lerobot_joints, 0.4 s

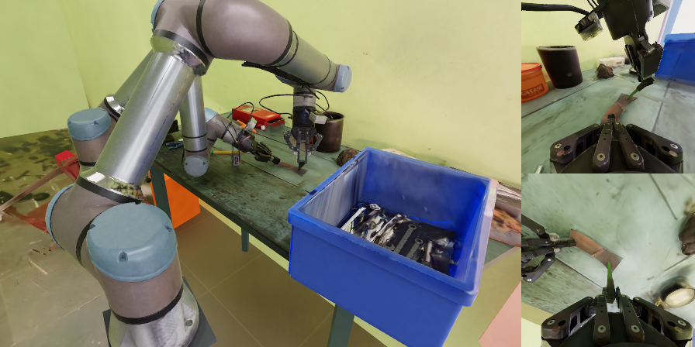R joints 111 -48 68 -88 -104 150, 578 -13 69, -27 -37 -89, 81 -59 0, 20. L joints 62 -44 134 -238 -97 -175, 561 112 17, 68 -51 -53, -61 -80 -1, 0. Camera -23 -685 503, 48 74 -48, 84 -54 1
{"right_j1.pos": 110.8, "right_j2.pos": -47.7, "right_j3.pos": 68.5, "right_j4.pos": -88.0, "right_j5.pos": -104.2, "right_j6.pos": 150.4, "right_grip.pos": 23, "left_j1.pos": 61.7, "left_j2.pos": -43.7, "left_j3.pos": 133.7, "left_j4.pos": -238.1, "left_j5.pos": -97.4, "left_j6.pos": -174.6, "left_grip.pos": 0}

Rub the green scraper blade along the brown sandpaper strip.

{"right_j1.pos": 111.7, "right_j2.pos": -46.5, "right_j3.pos": 68.0, "right_j4.pos": -87.7, "right_j5.pos": -104.3, "right_j6.pos": 151.5, "right_grip.pos": 0, "left_j1.pos": 61.7, "left_j2.pos": -43.7, "left_j3.pos": 133.6, "left_j4.pos": -238.1, "left_j5.pos": -97.4, "left_j6.pos": -174.6, "left_grip.pos": 0}
